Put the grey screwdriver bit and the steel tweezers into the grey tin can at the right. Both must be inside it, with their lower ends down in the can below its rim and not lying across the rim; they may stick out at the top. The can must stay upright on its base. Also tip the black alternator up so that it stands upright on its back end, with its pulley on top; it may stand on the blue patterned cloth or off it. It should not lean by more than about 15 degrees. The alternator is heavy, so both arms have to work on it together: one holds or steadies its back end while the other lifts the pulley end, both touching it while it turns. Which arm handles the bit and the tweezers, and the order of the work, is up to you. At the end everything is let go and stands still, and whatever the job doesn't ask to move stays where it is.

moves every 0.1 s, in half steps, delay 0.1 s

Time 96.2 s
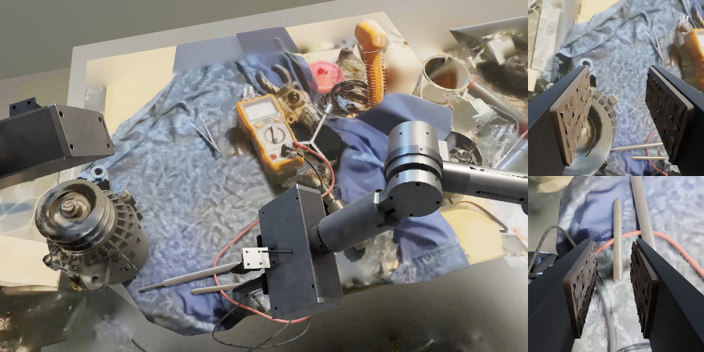C561 R491651289440579492487500599020e627584286 L446605316504584554595480523034e377529213

L516506525494496500500
L514506525492496500500
L516504525492496500500
L515504523494496500500
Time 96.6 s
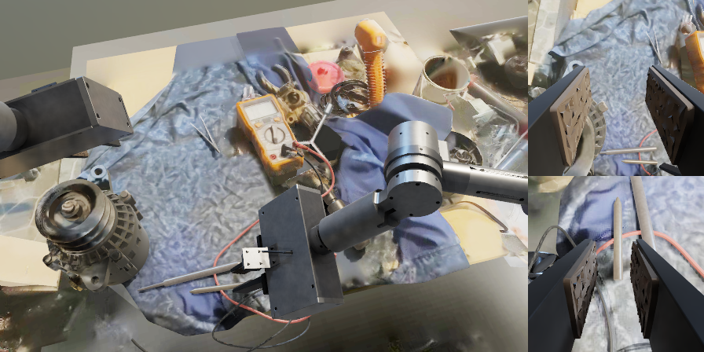C561 R491651289440579492487500599020e627584286 L448606321503587549594482527034e380532222

L517506523494496500500e520522532
L515508523494496500500e522522533
L517510521494498498500
L515510523494498498500
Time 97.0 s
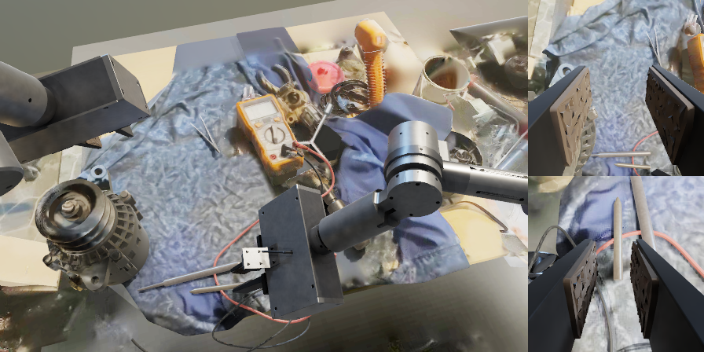C561 R491651289440579492487500599020e627584286 L451608326501589545593483531034e385536229

L515510523494496500500
L515510523494496500500
L517508523494496500500
L514508518494496500500
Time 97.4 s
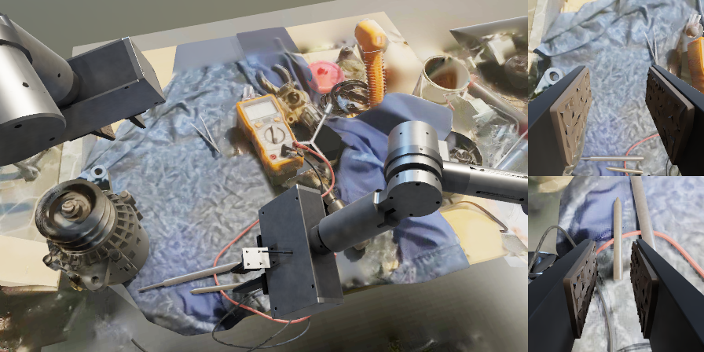C561 R491651289440579492487500599020e627584286 L454610331500591541592485535034e389538236

L513508520494498500500
L513508522494498500500
L515508521494496500500
L515510521494496500500
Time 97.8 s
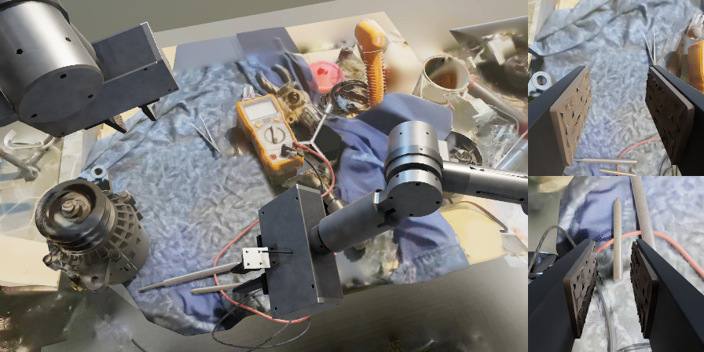C561 R491651289440579492487500599020e627584286 L456612335498593536591487538034e394539243

L517510523494496498500
L515510523494496498500
L515510523494498500500
L514508518494498500500
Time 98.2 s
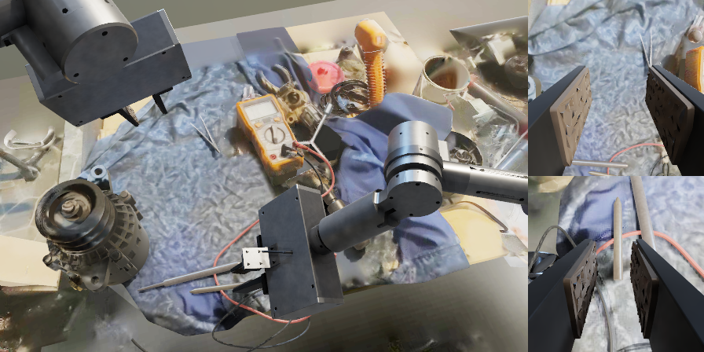C561 R491651289440579492487500599020e627584286 L459615340498595531590488542034e400540249

L514508518494496500500
L513512520494496500500
L515512521494496500500
L515512521492496500500
